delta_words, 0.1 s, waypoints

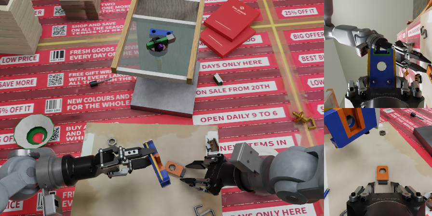R 58 830 309, -64 72 29, 40 -1 91, 36. L -19 707 302, 99 -10 14, 9 99 9, 64. Camera 840, 0 86 51, 100 0 0

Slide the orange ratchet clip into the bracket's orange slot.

R down 1 tipaway 0 close 4 L right 0 tipleft 1 close 16
